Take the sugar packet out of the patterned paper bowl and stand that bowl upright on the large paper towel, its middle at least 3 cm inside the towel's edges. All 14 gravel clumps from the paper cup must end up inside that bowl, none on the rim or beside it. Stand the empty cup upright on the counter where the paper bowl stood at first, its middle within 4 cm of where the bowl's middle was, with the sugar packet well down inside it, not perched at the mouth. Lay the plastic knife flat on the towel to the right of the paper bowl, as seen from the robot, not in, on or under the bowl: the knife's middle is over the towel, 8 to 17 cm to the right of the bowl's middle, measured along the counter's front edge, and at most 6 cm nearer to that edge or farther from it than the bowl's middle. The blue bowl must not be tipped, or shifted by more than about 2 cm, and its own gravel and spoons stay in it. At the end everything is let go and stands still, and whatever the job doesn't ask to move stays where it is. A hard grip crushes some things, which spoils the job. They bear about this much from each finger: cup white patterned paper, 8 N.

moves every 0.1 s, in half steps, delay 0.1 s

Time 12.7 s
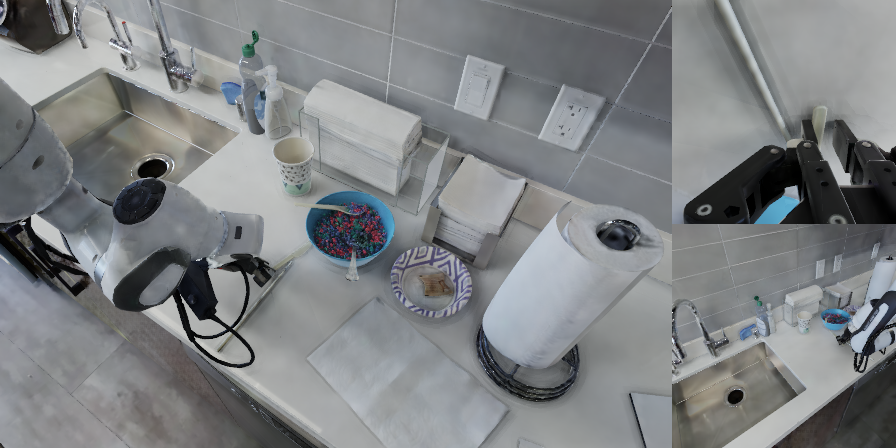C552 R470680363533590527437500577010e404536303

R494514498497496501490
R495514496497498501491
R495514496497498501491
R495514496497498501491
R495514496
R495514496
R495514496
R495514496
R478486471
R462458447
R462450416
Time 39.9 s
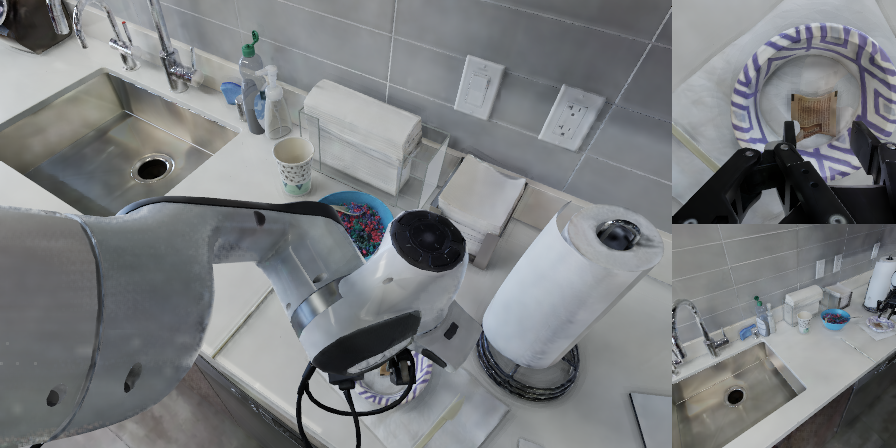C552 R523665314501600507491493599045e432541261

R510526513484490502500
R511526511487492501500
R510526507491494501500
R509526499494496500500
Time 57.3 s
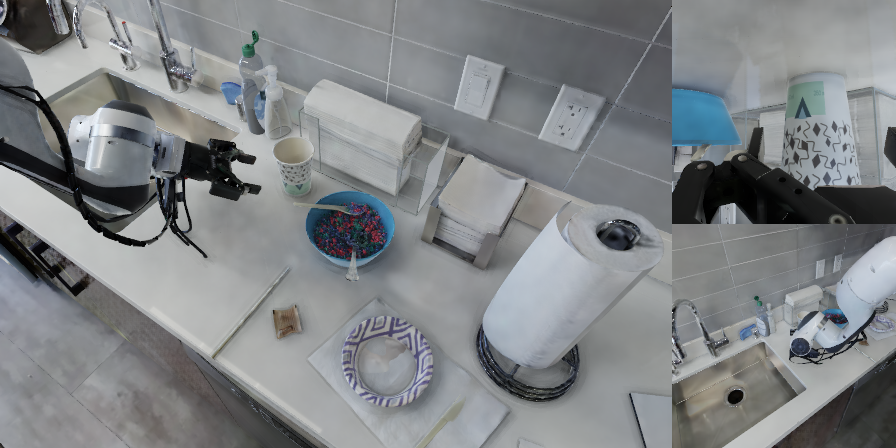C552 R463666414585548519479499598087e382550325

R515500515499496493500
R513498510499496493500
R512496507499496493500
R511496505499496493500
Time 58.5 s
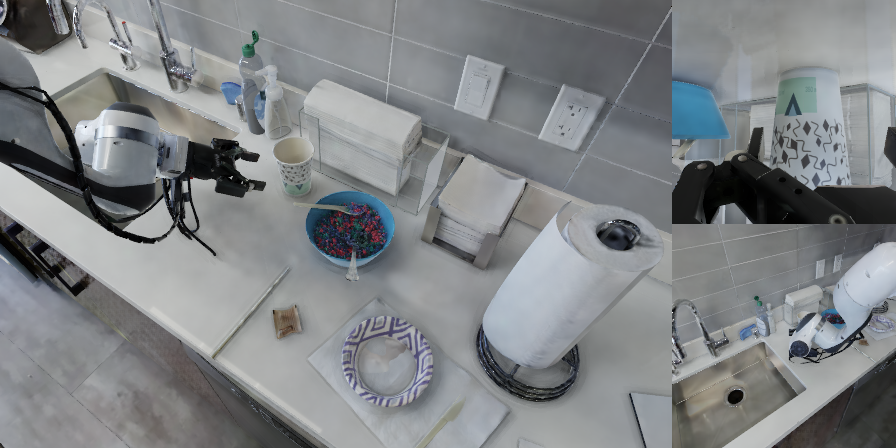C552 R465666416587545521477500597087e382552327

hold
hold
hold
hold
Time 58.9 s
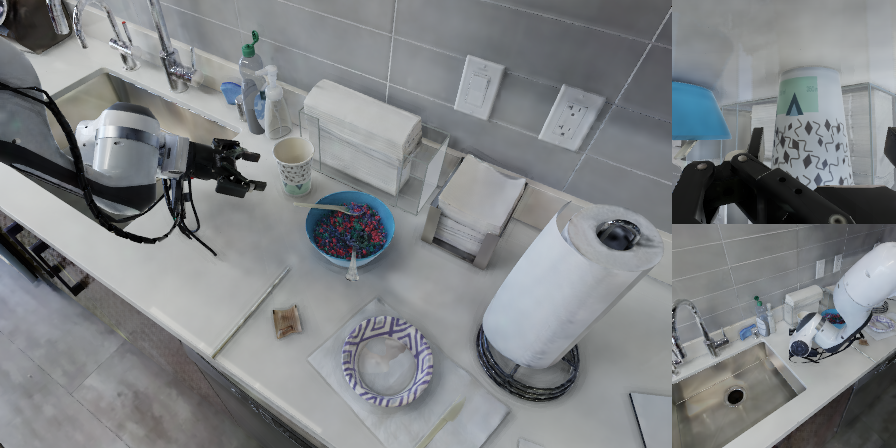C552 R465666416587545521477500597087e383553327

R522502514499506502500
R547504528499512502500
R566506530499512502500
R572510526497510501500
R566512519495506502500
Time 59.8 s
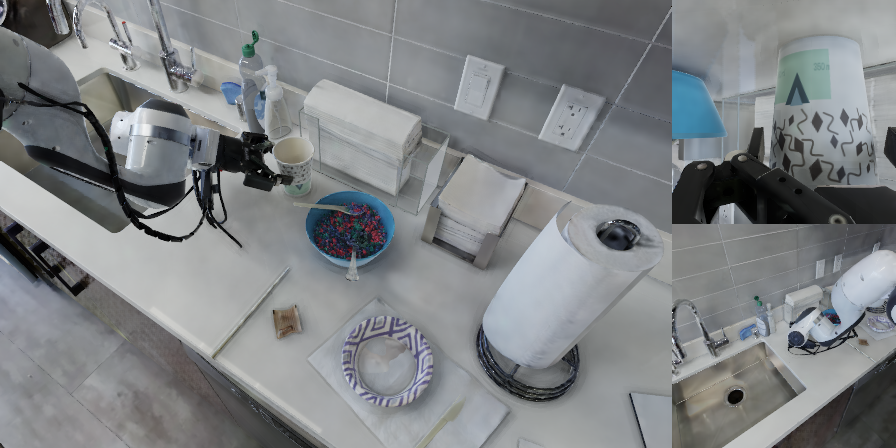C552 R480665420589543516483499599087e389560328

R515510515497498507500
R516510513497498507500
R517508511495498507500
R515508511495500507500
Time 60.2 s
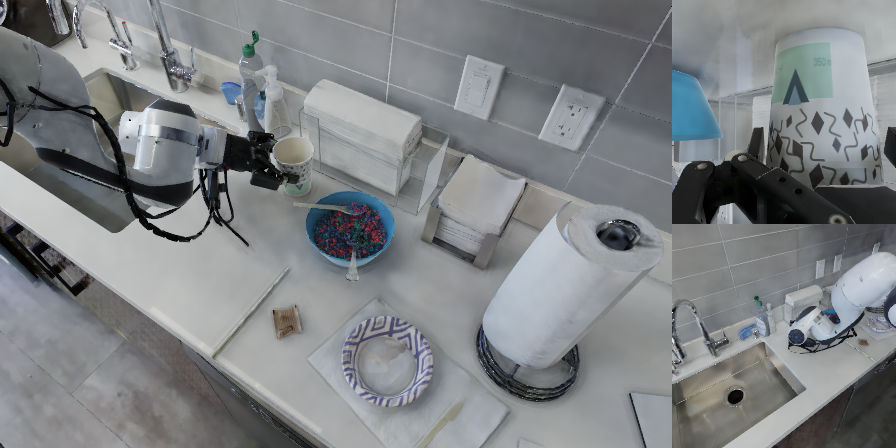C552 R484665421589543516483499599087e391562329

R505508504495500507500
R496508498497498507500
R491510496498498506500
R491508496498498506500
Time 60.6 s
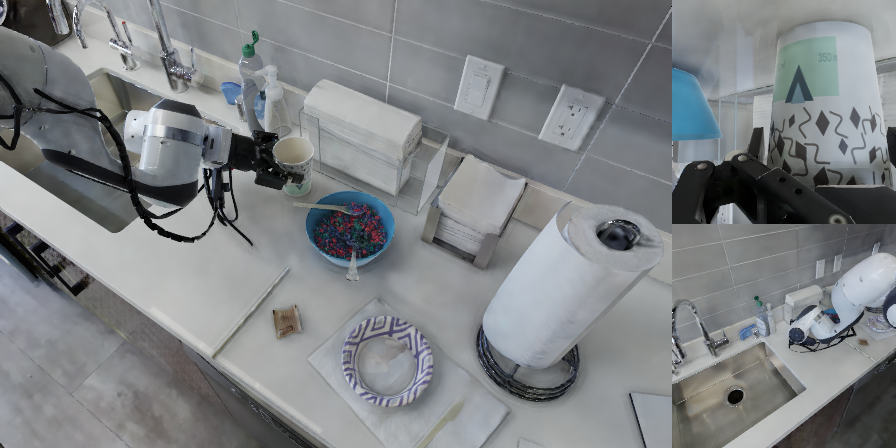C552 R485666421589543516483499599087e392563329

R491508496498498506500
R491506496498498506500
R491506496498498506500
R491504496498498506500
R493502495
R496500494
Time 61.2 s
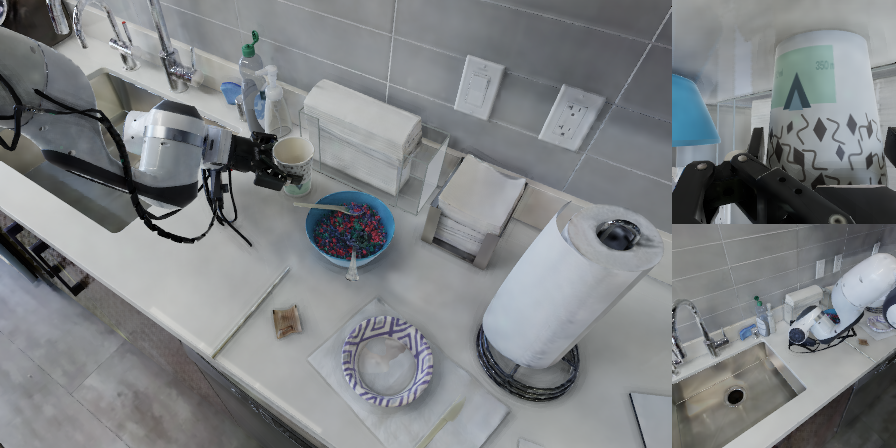C552 R484667421588545517482499598087e392563329

R498496495
R498494495
R497492497
R496494498
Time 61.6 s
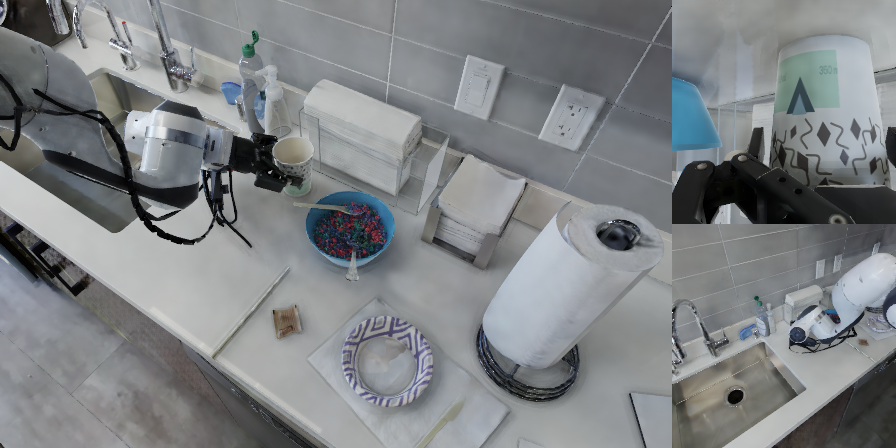C552 R484667421587546516482499598087e392563329

R496494498
R496498498
hold
hold
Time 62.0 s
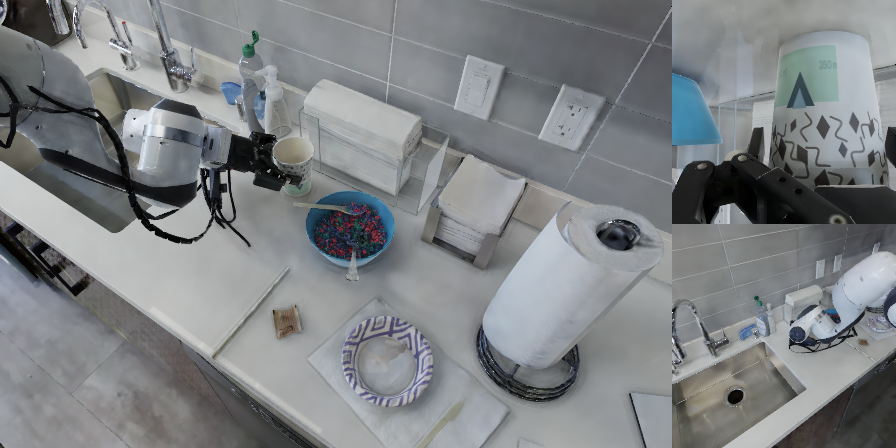C552 R484667421587546516482500598087e391562329

hold
hold
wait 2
R502500501500502500489
R502500501500502500489
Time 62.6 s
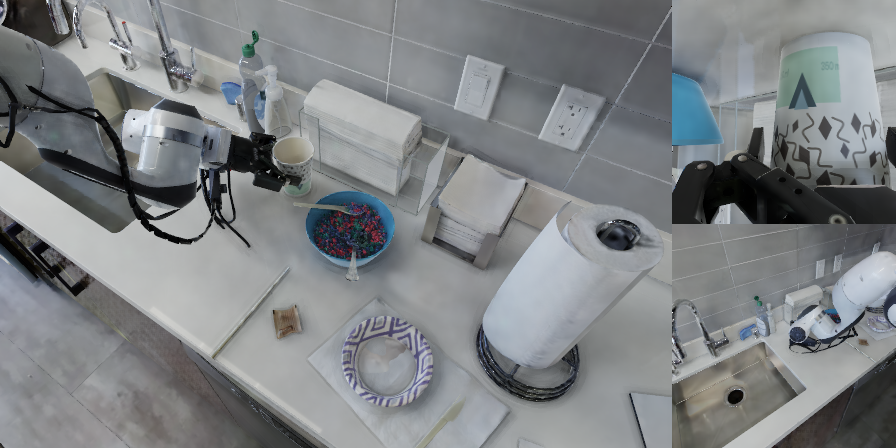C552 R484667420587546516482500598085e391562329

R501500503500500500491
hold
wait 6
R501452503
R501404503
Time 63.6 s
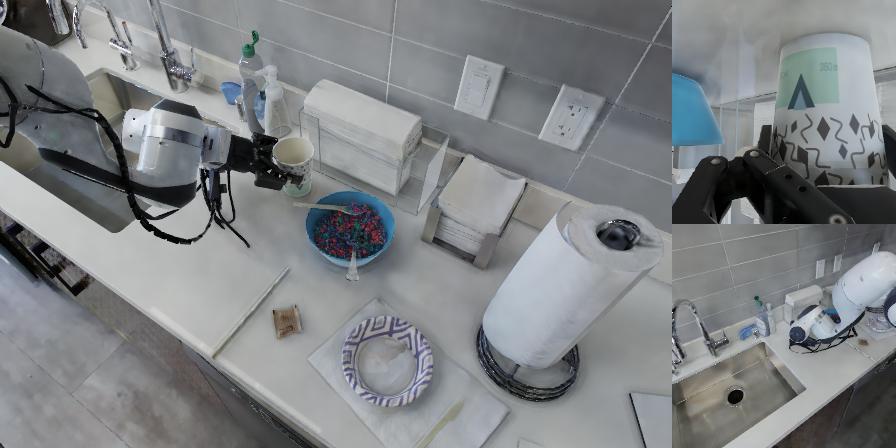C552 R484666421587546516482500598076e391560328

R500360500
R498336490
R476348453499508502500
R456372419497514501500
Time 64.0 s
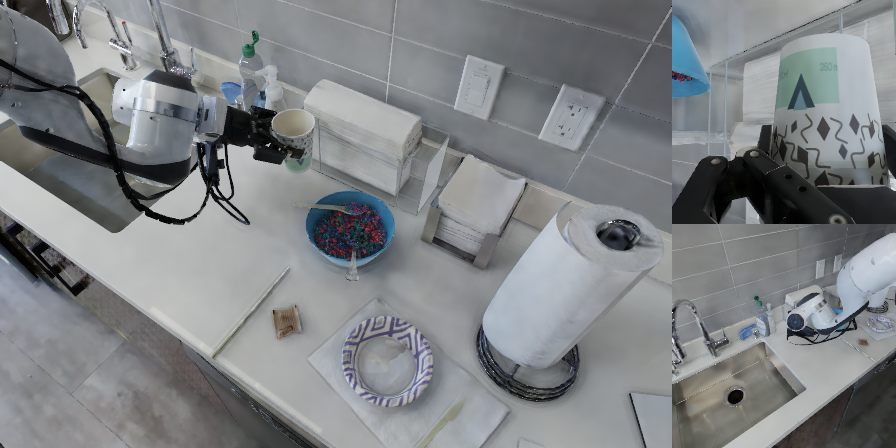C552 R485645424588544517481499598076e389551323

R439424394497520503500
R425464384497520503500
R422490382497522503500
R438500404499518502500
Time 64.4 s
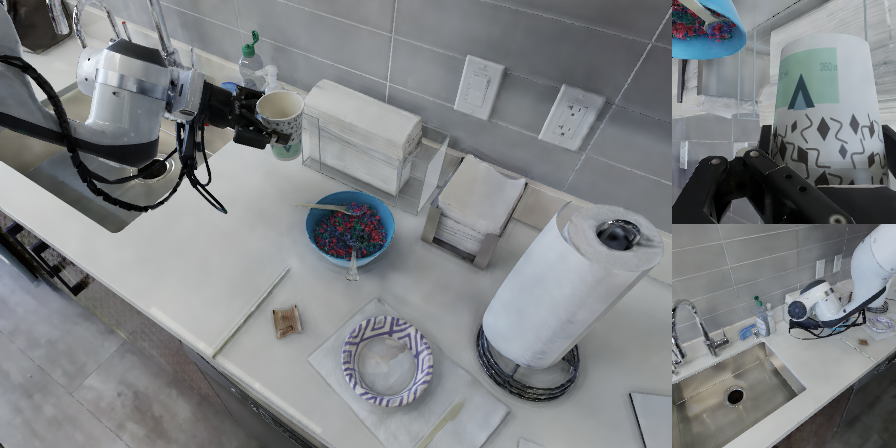C552 R478635412589545510489500599076e385539316

R444500407501518503500
R444496407502518501500
R441494399502520501500
R449492415503518499500
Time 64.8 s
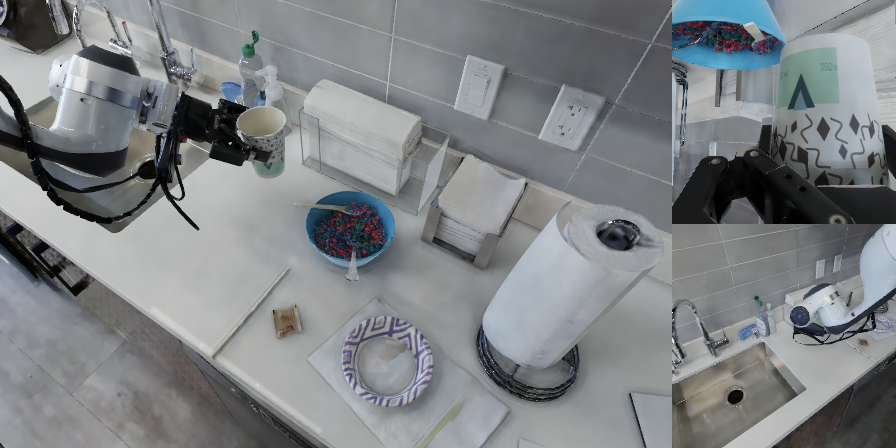C552 R471636401589546503496502600076e381533312

R447490415504518500500
R447490410504518500500
R443490400504520500500
R451490416503518499500
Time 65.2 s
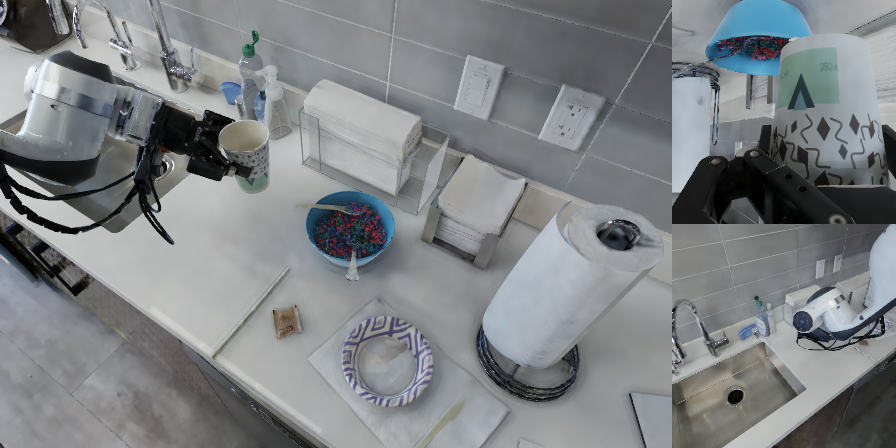C552 R464636391589546496504502600076e379529307

R458492410503516499500
R464494405500516500500
R467496393498518499500
R473494410500516500500
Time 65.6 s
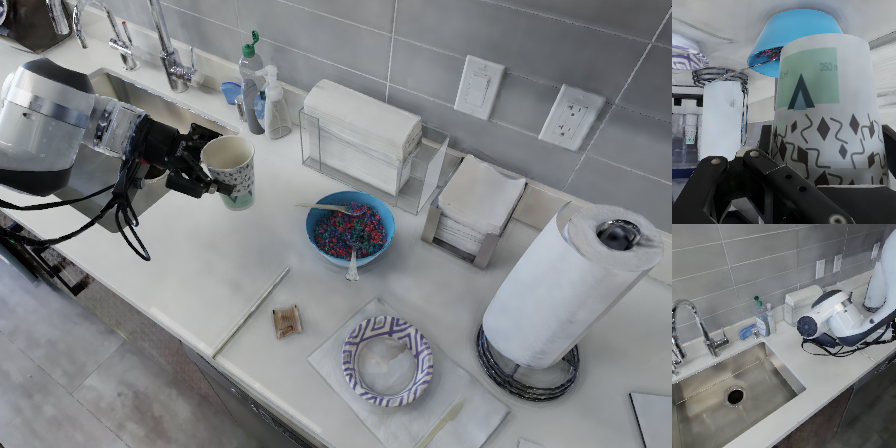C552 R460636379588546489510504599076e377525303

R483496408497514501500
R495500404496512500500
R504504393493514501500
R507502412493512501500
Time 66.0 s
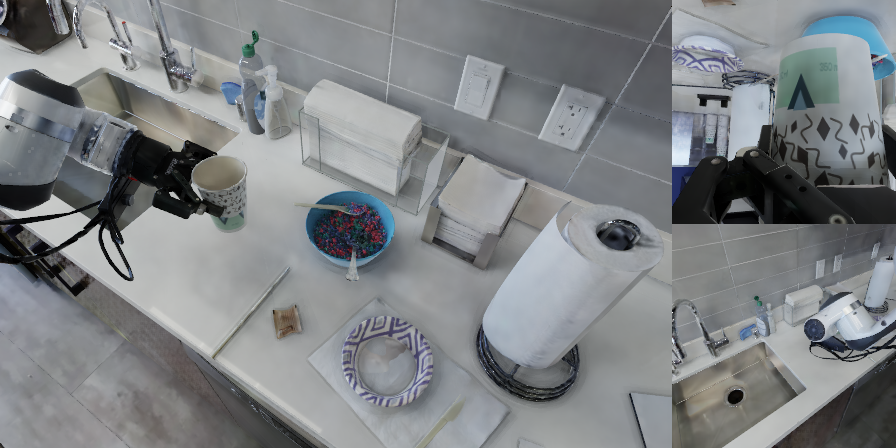C552 R458637368587546483515508599076e377522299

R521504413492510503500
R532504414490508502500
R543508408485506505500
R538506425488504503500
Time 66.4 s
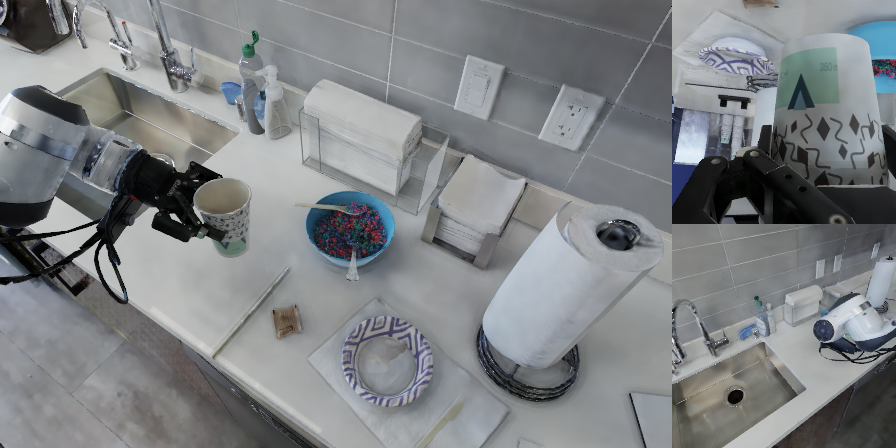C552 R462639356585546476520513597076e378521296

R543508429488502503500
R548510433487498505500
R555514428485496505500
R546512441489496506500
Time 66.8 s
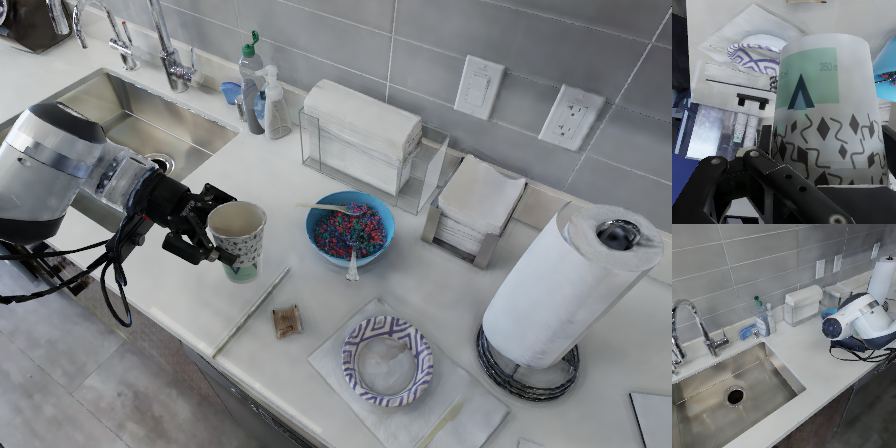C552 R469641346584546470522522595076e380521295

R547514440489496506500
R550516439489496506500
R556518430486496507500
R546516443489498506500
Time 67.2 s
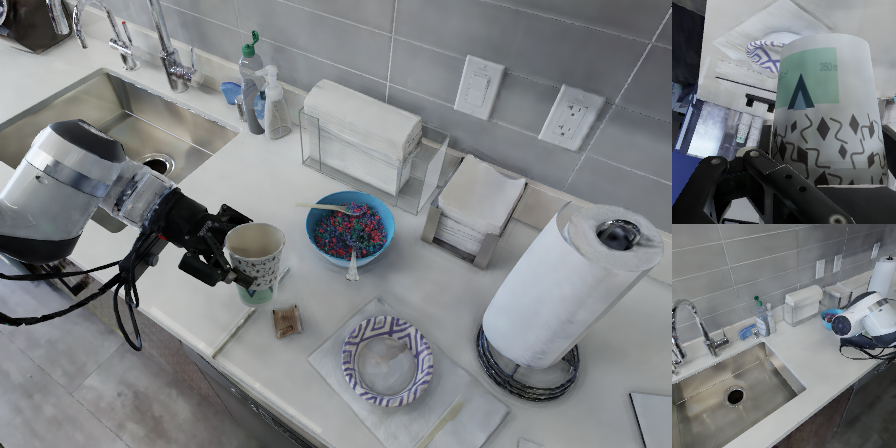C552 R476643336583546467521529593076e383521294

R549520440487498505500
R551522441487496505500
R559528434484496506500
R549526445487496505500
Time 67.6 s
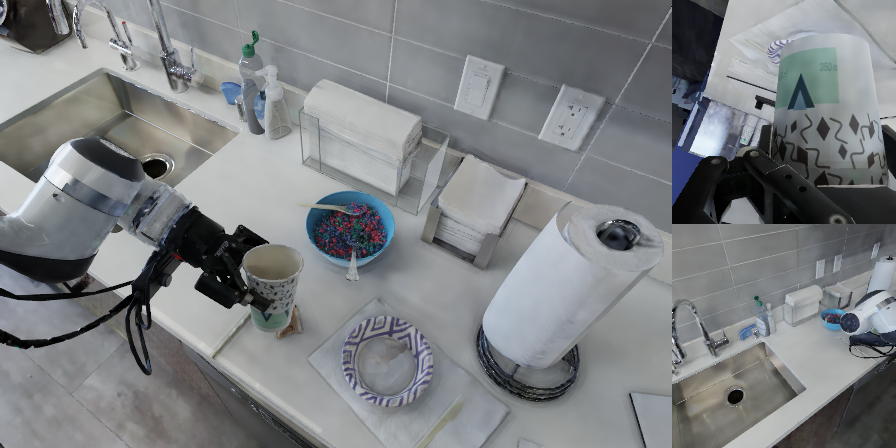C552 R483645327581545463521536591076e386521293

R553526442487498505500
R554526440485498505500
R560528434484498506500
R552524448487496505500
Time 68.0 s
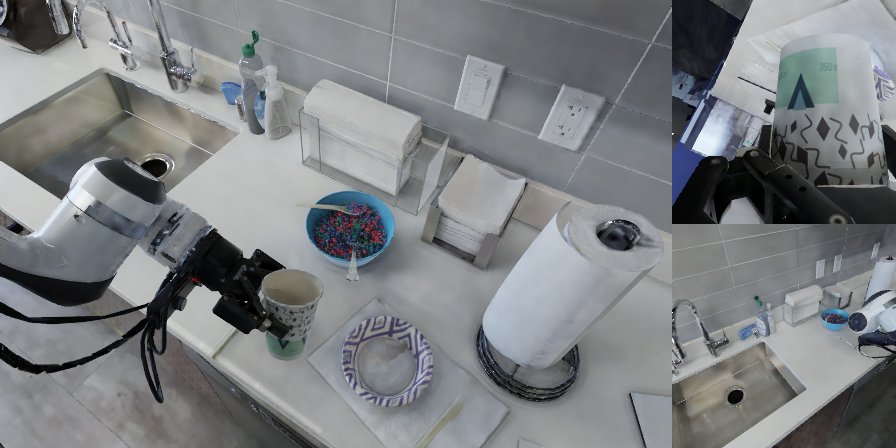C552 R489647317579544459521544587076e389522294

R559526449487496505500
R562526446485496505500
R569528440482496506500
R560524451487496505500
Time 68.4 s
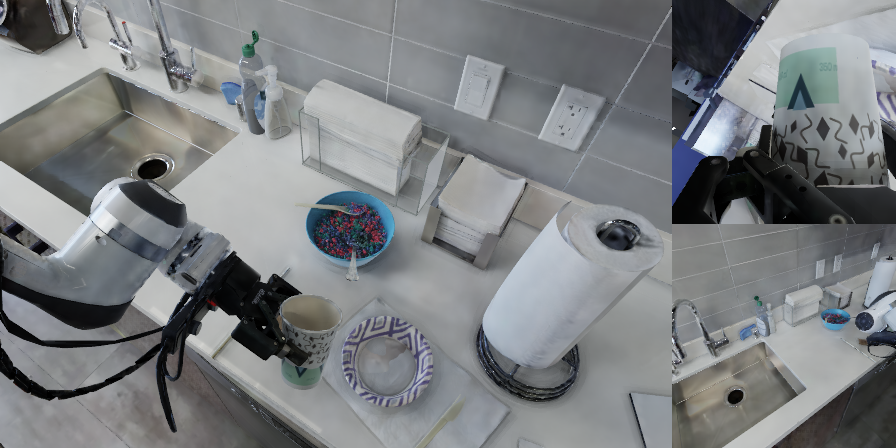C552 R496650308578543455520551584076e393524295

R564526451482494507500
R569526451476490510500
R570526452474488511500
R573528455468484515500
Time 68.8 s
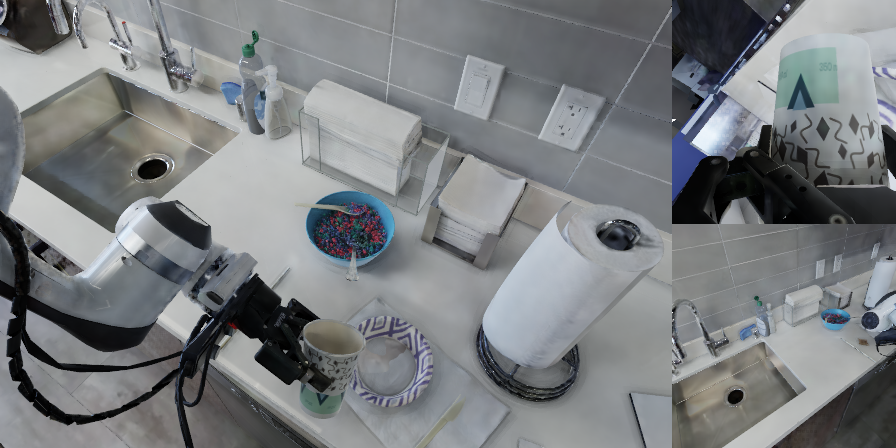C552 R504652300577542452516561578076e398527297

R572526463463480517500
R555522478470484514500
R552520485470482514500
R549518488473482512500
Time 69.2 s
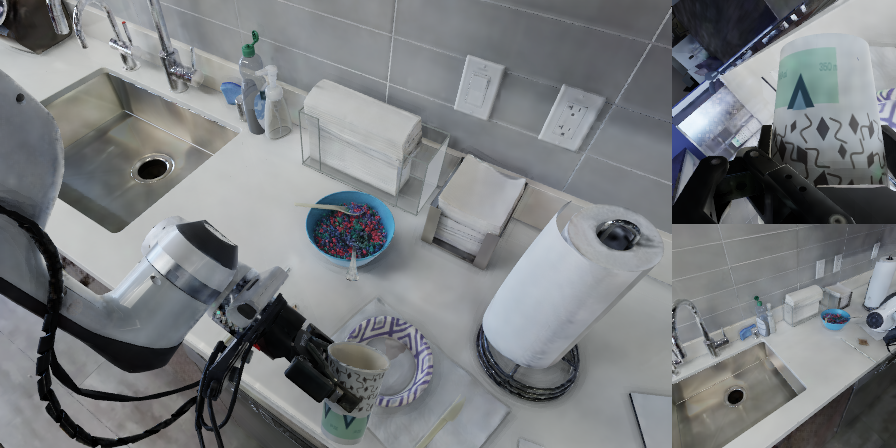C552 R511654294577539450506574567076e402531299

R549516488473482512500
R540514489481486509500
R537514490483488508500
R534514492486488507500
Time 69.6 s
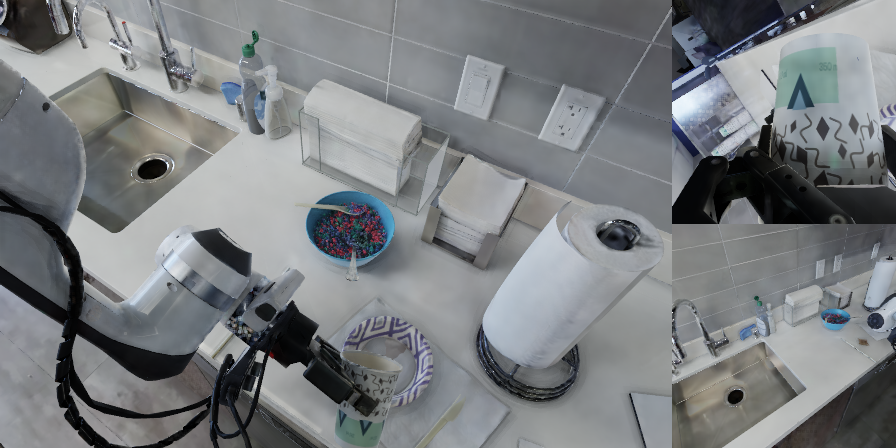C552 R515655293578537450498582558076e404533301

R532512492486488507500
R532512492488490508500
R533512490488490508500
R533512490488490508500
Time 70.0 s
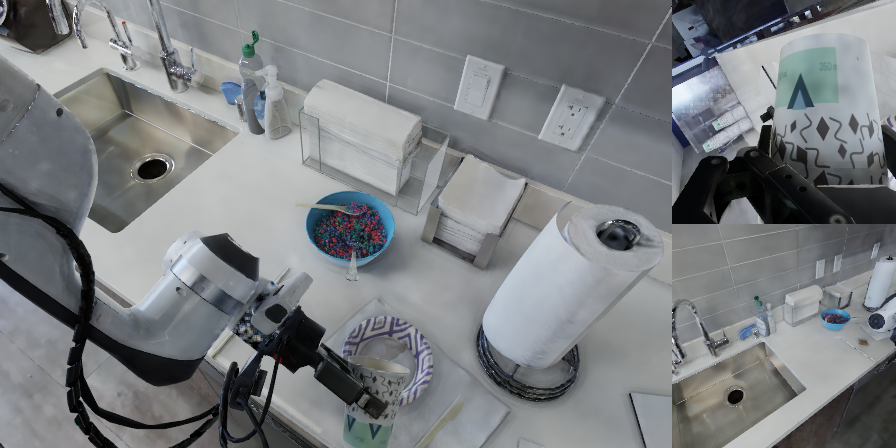C552 R518656292578537450493585552076e405535301

R529512493491490507500
R523510497494492504500
R518510499497494503500
R515508500
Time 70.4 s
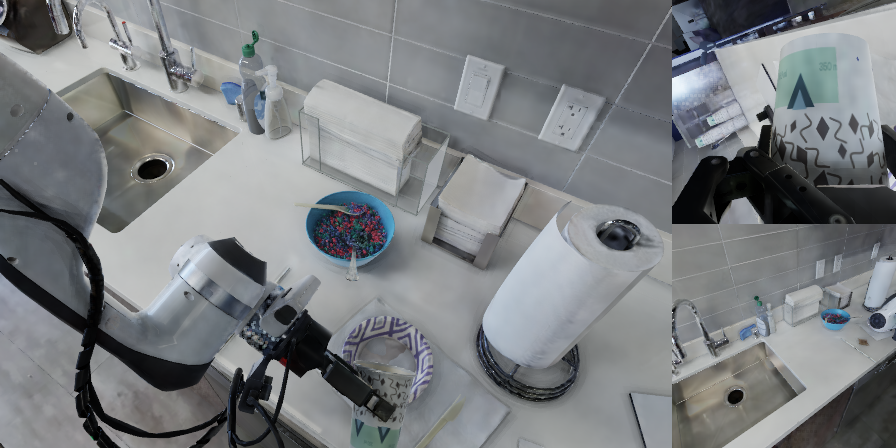C552 R520656291579536450490587548076e407536302

R513508499
R513506499
R512506498
R509504499
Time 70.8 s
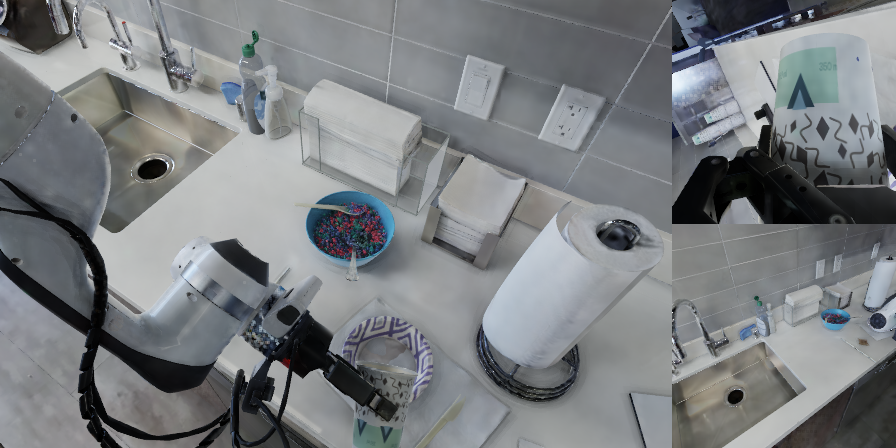C552 R521657291579536451489588547076e407536302

R504502500
hold
hold
hold
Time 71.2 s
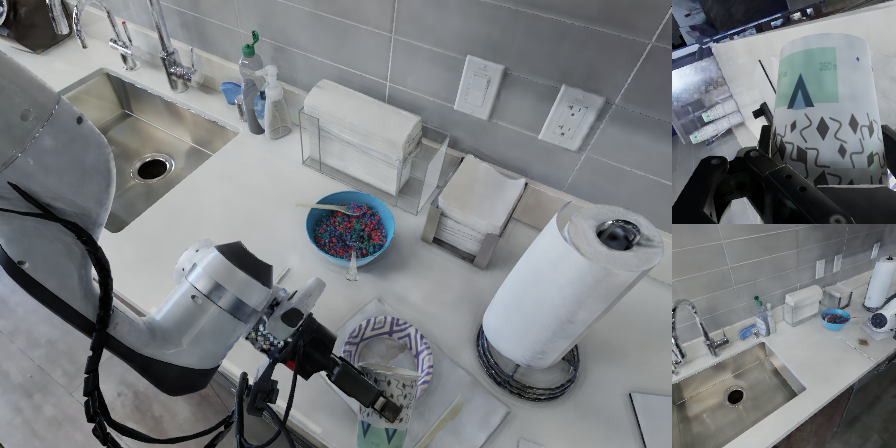C552 R522657291579537451488588547076e408537302

hold
R503498503490496504500
R507494505477490508500
R509492508466486514500
R513488510459484515500
R513486510456484516500
R514484508454484515500
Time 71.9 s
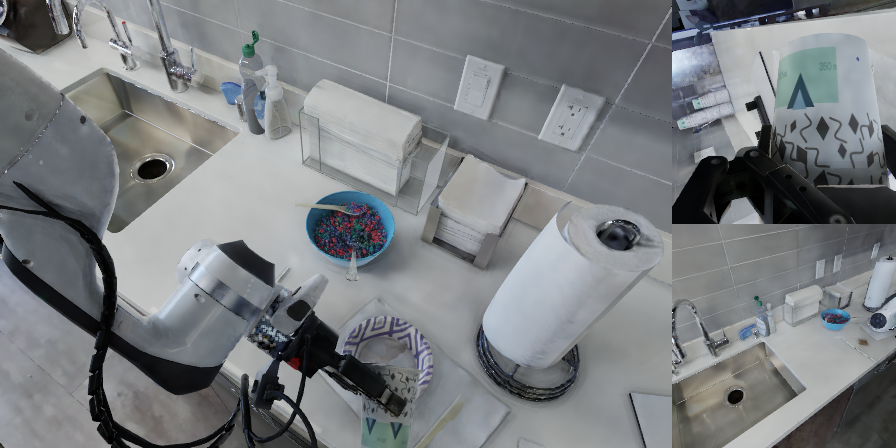C552 R524657292580536452478592532076e408538303

R512482507456486512500
R509482508457488510500
R509482510457490508500
R506484511458490506500
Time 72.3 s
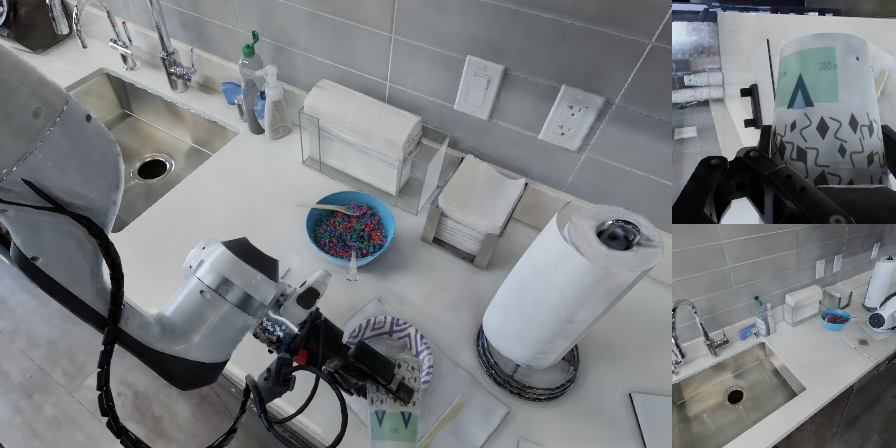C552 R526656294582533453469594512076e408539304

R505486509458492506500
R505488509461494505500
R503488508463494506500
R503488508465496507500
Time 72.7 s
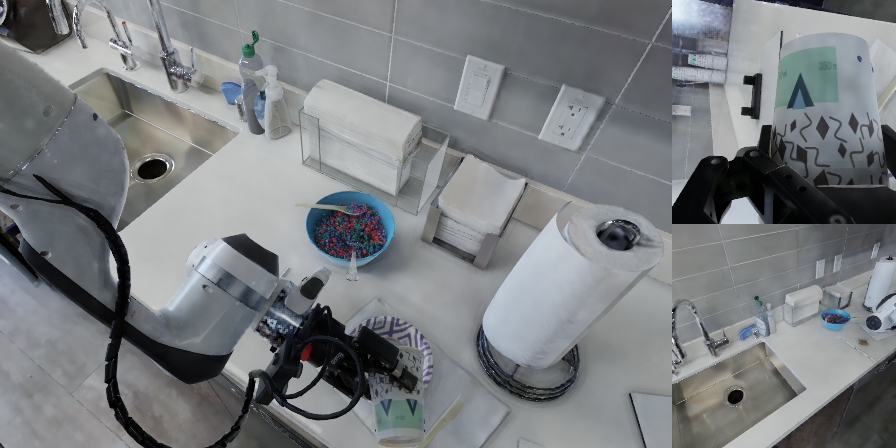C552 R527655296584528453465593494077e408541306

R503488508465496507500
R501488507465498507500
R501490509465498507500
R501492509465500507500
